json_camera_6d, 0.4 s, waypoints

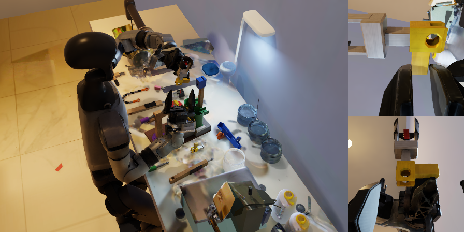R 24 -73 1065, 13 -87 -47, 92 -8 39, 67. L 37 -118 1059, 39 77 -50, -28 61 74, 13. Camera 1028, 0 -67 -75
{"right": {"position": [0.024, -0.073, 1.065], "rotation": [0.374, 0.483, -0.792, 0.919, -0.076, 0.388], "gripper": 0.067}, "left": {"position": [0.037, -0.118, 1.059], "rotation": [-0.877, 0.152, -0.455, -0.277, 0.613, 0.739], "gripper": 0.013}}

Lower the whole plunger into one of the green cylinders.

{"right": {"position": [0.026, -0.092, 1.056], "rotation": [0.364, 0.481, -0.797, 0.921, -0.056, 0.387], "gripper": 0.067}, "left": {"position": [0.037, -0.120, 1.058], "rotation": [-0.877, 0.156, -0.455, -0.273, 0.618, 0.738], "gripper": 0.000}}
